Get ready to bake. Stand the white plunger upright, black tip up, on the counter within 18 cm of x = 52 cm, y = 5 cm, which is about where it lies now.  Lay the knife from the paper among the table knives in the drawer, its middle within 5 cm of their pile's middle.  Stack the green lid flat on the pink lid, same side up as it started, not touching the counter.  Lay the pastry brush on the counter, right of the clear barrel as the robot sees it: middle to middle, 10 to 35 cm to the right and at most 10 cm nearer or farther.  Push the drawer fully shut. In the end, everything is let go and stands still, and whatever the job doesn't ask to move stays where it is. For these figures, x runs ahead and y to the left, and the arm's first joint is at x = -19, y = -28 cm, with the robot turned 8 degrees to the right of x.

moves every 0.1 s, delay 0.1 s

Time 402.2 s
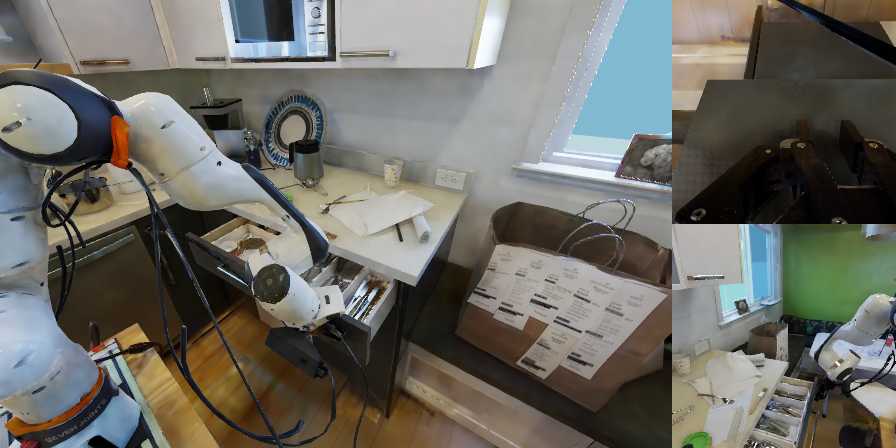C532 R493666373527588539418500558028e407521346

R547509568508498494500
R547509568508498494500
R547509568508498494500
R546509568508498494500
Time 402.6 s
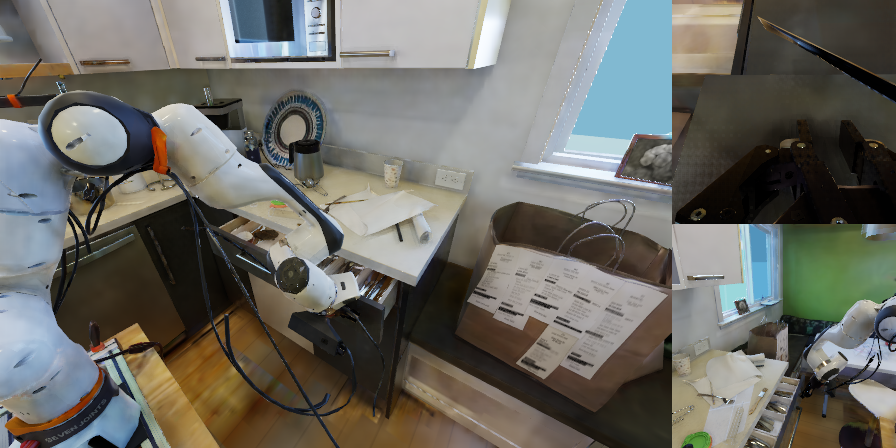C532 R505667390532583545418500558028e412528353

R543509562507498495500
R539508557506498495500
R532508546505498496500
R525507537504498497500
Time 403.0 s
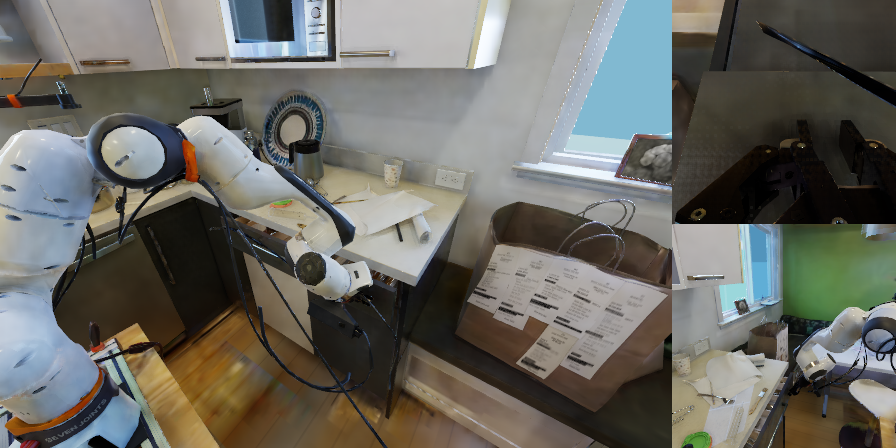C532 R515668405535578551418500557028e416536358

R519507529503499498500
R515506524
R513505522
R513504523
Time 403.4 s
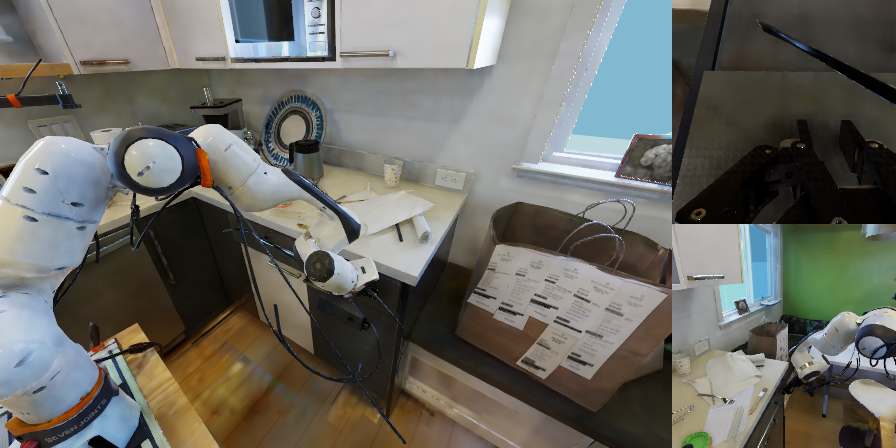C532 R519669410537577553418500557028e418540361

R512503523
R512503523
R510503520
R507503516
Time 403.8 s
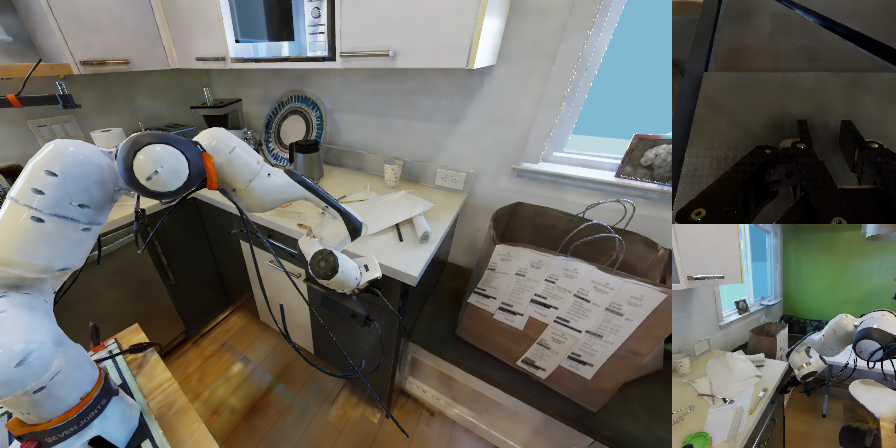C532 R522669414537576554418500557028e419542362

R505503512
R503503510
R502503508
R502503508
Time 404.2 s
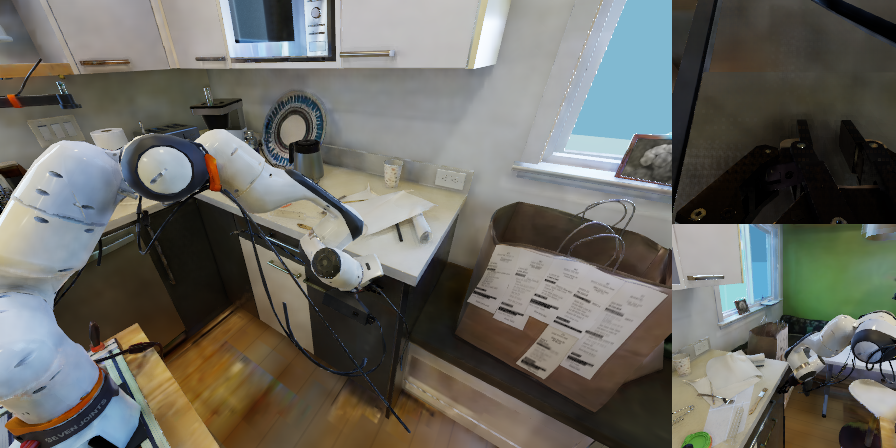C532 R522669415537576554418499557028e419543363

R502503508
R501502507
R501501505
R502499504
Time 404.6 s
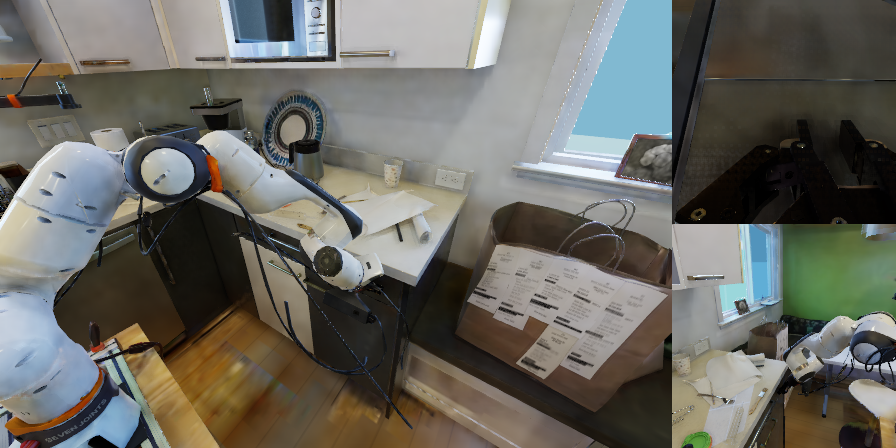C532 R522670416536577553417500556028e419544364

R502498504
R503497504
R503497504
R503497504
R503497504
R503497504
R503497504
R503497504
R498495497
R493492490
R484483476498499502540
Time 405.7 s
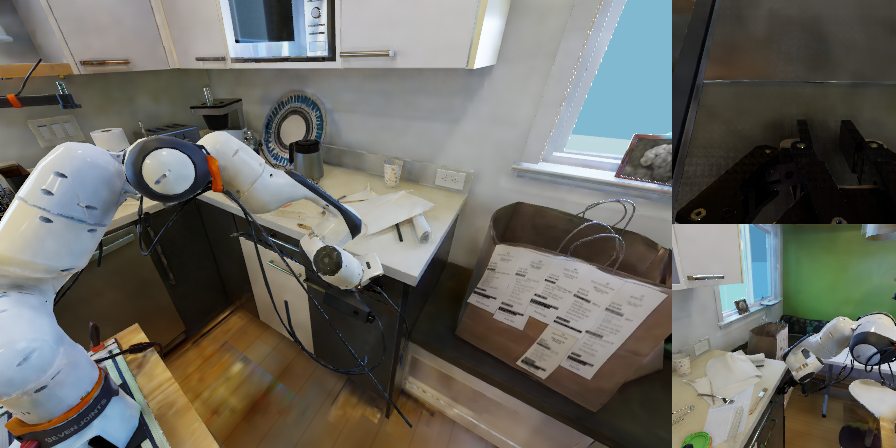C532 R522670416536577553417500556028e419543364

R474474462495499504540
R466466451493500506540
R458460445492500507540
R458465451493500507538
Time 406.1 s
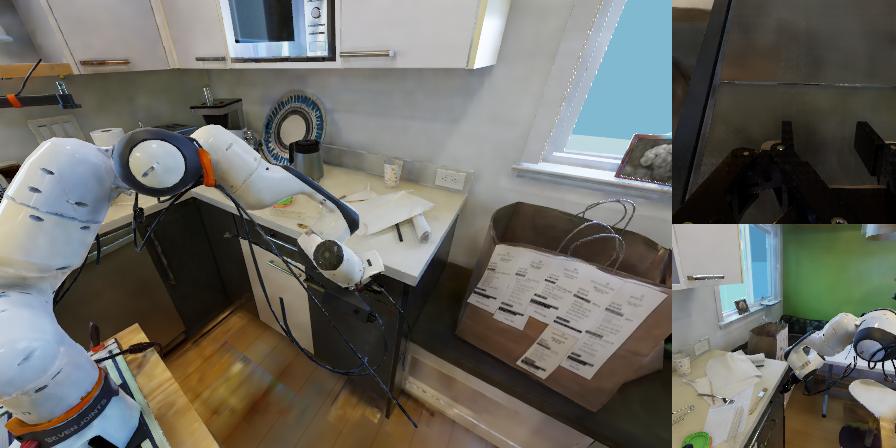C532 R521666410534580549417501556054e417540362

R459471458495500506529
R464483468497500505519
R470492475498500504510
R476498480499500503500
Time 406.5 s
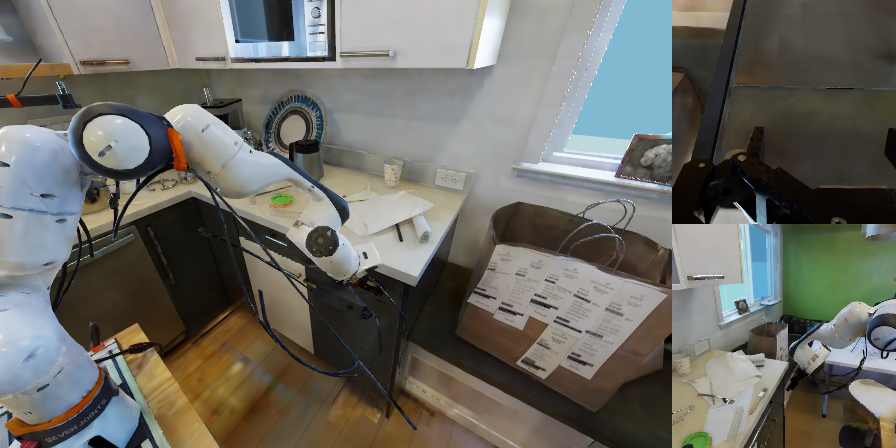C532 R516658402531584545417501556087e412531357

R480500483
R482500484
R483499485
R484498486
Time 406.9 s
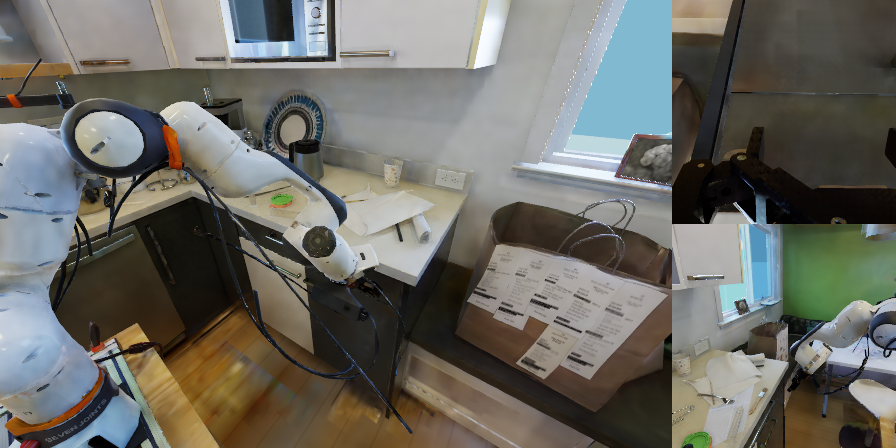C532 R513658401530584545417500556088e410529356

R487499488
R490500491
R495501495
R498502498
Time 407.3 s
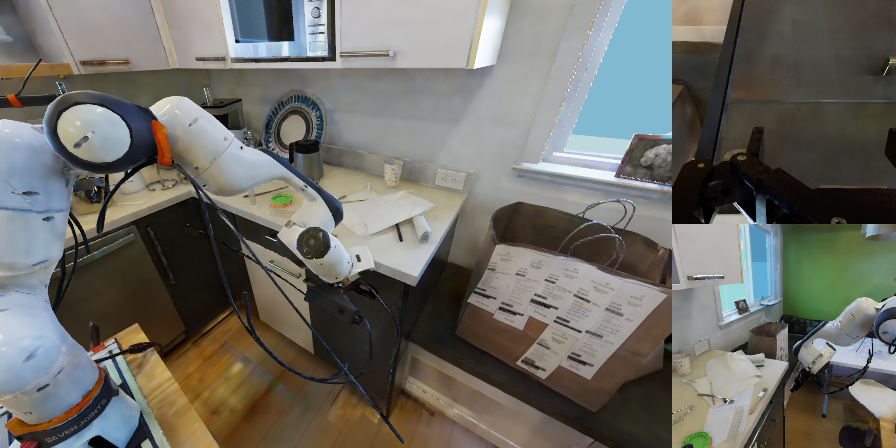C532 R510657398529585545417499556088e409527354

R501502501
R503502502
R503502502
R503502502
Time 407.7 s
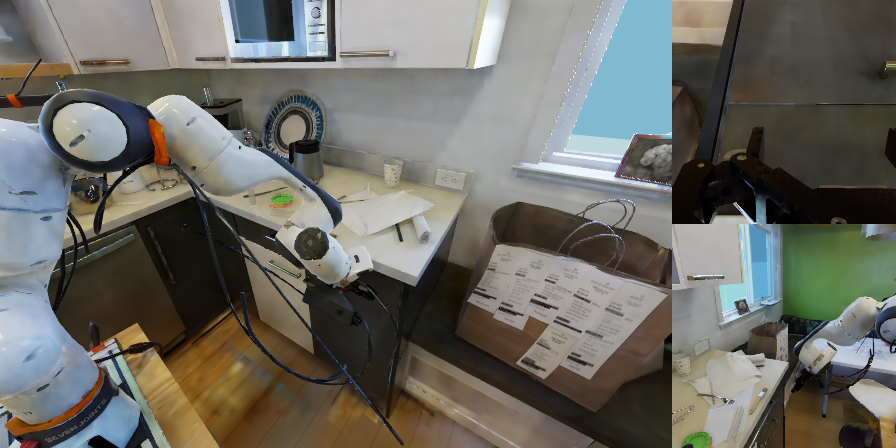C532 R509657397529585545417499556088e409526353

R503502502
R503502502
R503502502
R503502502
R503502501
R502503501
R502503501
R501502500
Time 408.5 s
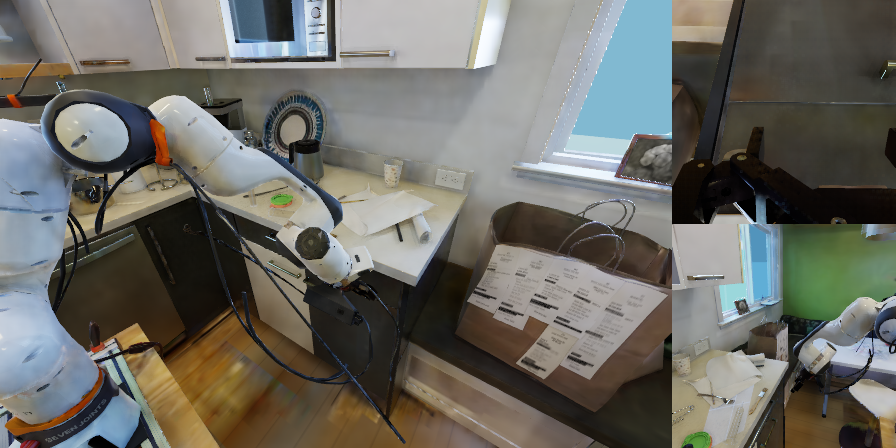C532 R510657398529585544417500555088e409527354

hold
hold
hold
hold
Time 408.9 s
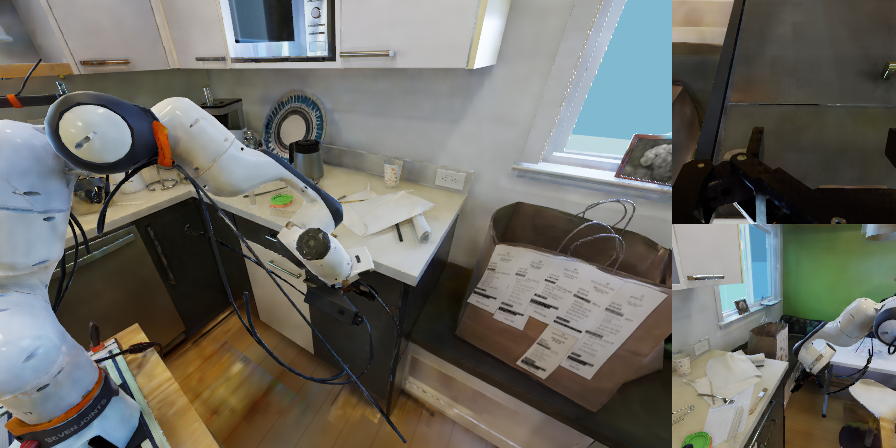C532 R510658398529585544417500555088e409527354

hold
hold
hold
hold
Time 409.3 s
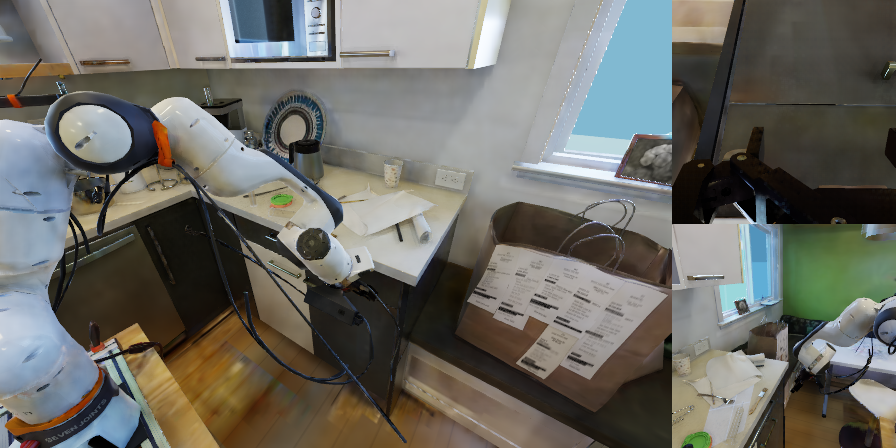C532 R510657398529585544417500555088e409527354

hold
hold
hold
hold
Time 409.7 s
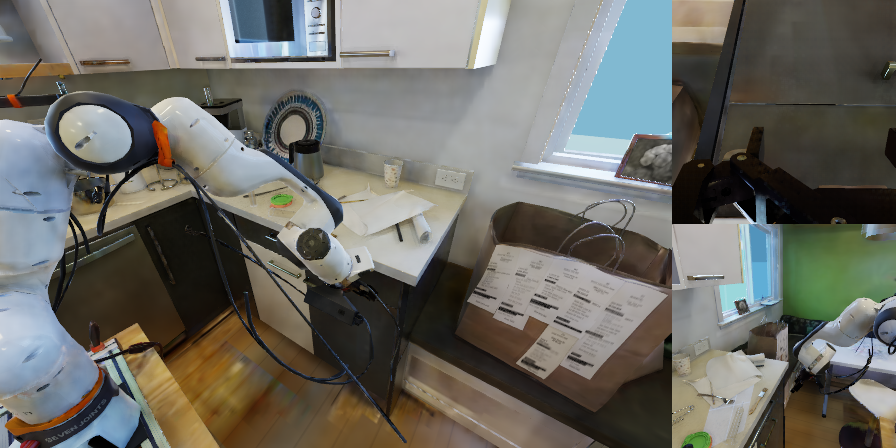C532 R510657398529585544417500555088e409527354

hold
hold
hold
hold
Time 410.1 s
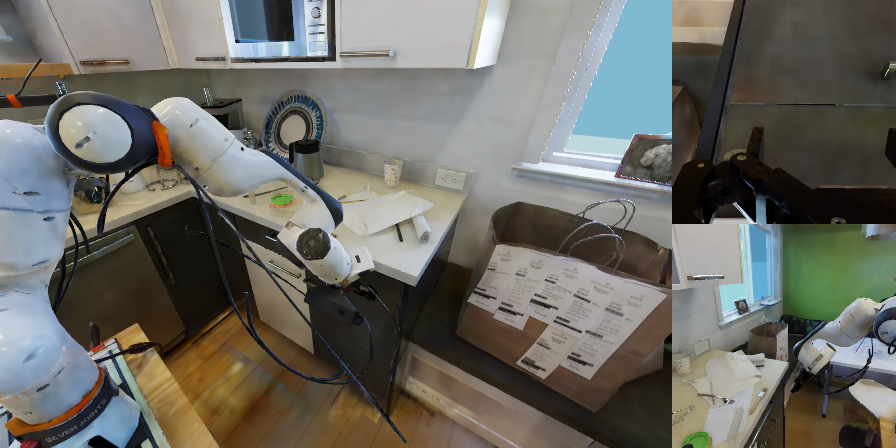C532 R510657398529585544417500555088e409527354

done
